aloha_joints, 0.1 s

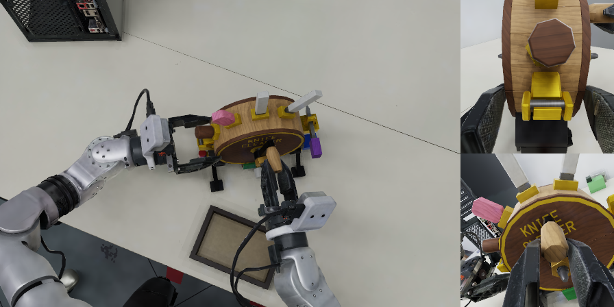R joints -22 -29 23 -30 67 17 -22, 337 -18 178, 84 54 -1, 46 -73 -50, 18. L joints -49 63 -69 19 -78 -32 -38, 356 97 130, 53 -85 -2, -85 -53 0, 62. Camera 105 -38 942, 28 11 -95, 37 -93 0
[-0.847, 1.102, -1.204, 0.333, -1.357, -0.552, -0.671, 0.76, -0.391, -0.504, 0.399, -0.523, 1.177, 0.305, -0.388, 0.22]

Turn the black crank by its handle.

[-0.847, 1.102, -1.204, 0.333, -1.357, -0.552, -0.670, 0.26, -0.368, -0.541, 0.347, -0.421, 1.183, 0.268, -0.251, 0.00]
